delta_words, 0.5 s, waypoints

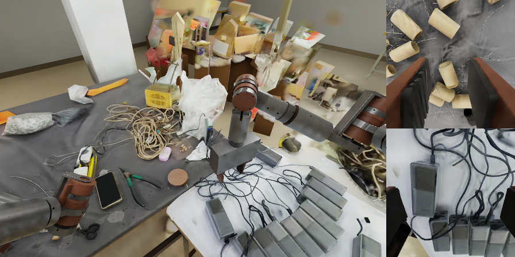R 118 513 371, 0 100 -1, 89 0 45, 72. L -631 664 209, 0 100 0, 94 0 -35, 27. Base. Camera 691, -1 65 76, 100 1 0

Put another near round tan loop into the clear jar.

R right 0 tipaway 0 L left 2 down 10 tipaway 0 open 1 B500500499
